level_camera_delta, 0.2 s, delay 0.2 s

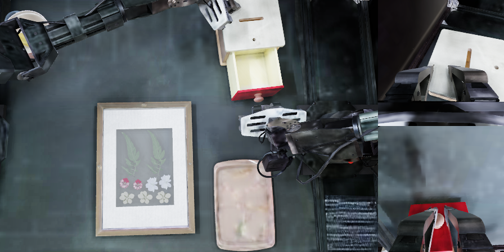R 205 750 150, -9 91 41, -99 -5 -11, 8. L 139 688 408, 73 62 31, 38 1 -92, 24. Camera 810, 4 99 14, 100 -4 0

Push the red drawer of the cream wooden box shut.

R499508559501500495499 L497508501498499503499
